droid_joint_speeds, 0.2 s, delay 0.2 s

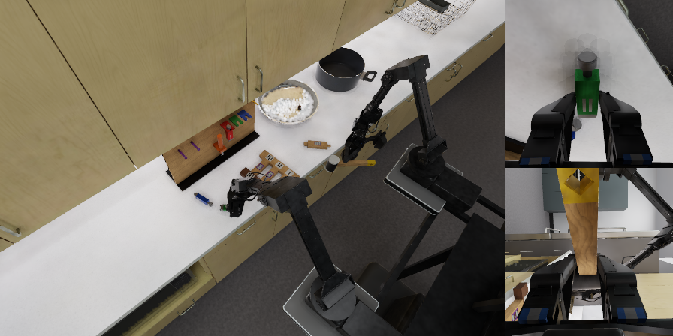R joints -12 43 41 -120 -94 -84, 218 -150 198, -28 96 0, 0 0 100, 22. L joints -14 47 5 24 32 106, 474 226 28, 17 17 -97, -65 76 2, 24. Camera 85 525 1132, 35 -39 -86, -75 -67 0

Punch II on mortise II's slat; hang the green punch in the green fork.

[0.00, 0.00, 0.00, 0.00, 0.00, 0.00, 0.89, -0.13, -0.06, 0.10, -0.44, -0.38, -0.24, 0.84]
